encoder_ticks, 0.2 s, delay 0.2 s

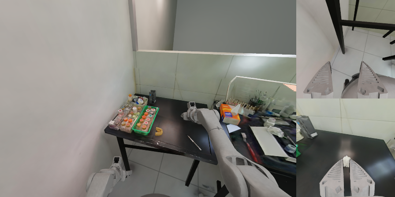R joints -27 -4 1 -76 1 -50 3, 759 -265 24, 76 0 -66, 1 -100 1, 24. L joints 69 0 0 -101 0 54 1, 410 234 -199, 47 1 -88, 1 -100 -1, 119. Base. Camera 45 27 660, 84 2 -54, 1 -100 -2
1739,2001,2056,1183,2057,1481,2086,24,2829,2045,2046,899,2045,2668,2060,119,0,0,2048

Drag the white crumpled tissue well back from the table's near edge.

1740,2000,2057,1175,2057,1467,2086,24,2829,2045,2046,899,2045,2668,2060,119,0,0,2048
